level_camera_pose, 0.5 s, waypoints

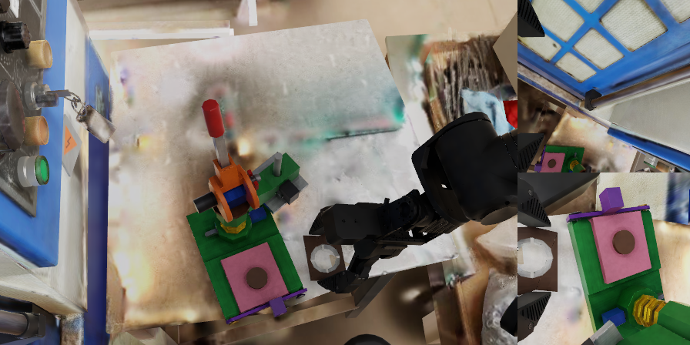R 101 1026 255, -49 87 -7, -14 0 99, 79. L -209 511 -73, -32 84 44, 81 0 59, 108. Camera 1039, 0 93 37, 100 0 0
R525757314451587493486500599079 L448628232468584544581500559108

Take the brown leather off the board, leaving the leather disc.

R525758314451587493486500599037
